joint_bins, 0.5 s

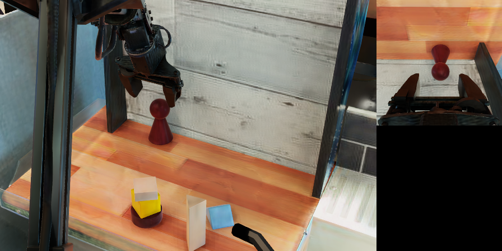R joints 28 39 -14 -11 44 32, 430 198 96, 36 1 -93, -5 100 -1, 55. Camera -142 -185 513, 71 41 -57, 50 -87 0

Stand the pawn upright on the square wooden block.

126 145 118 130 117 127 255
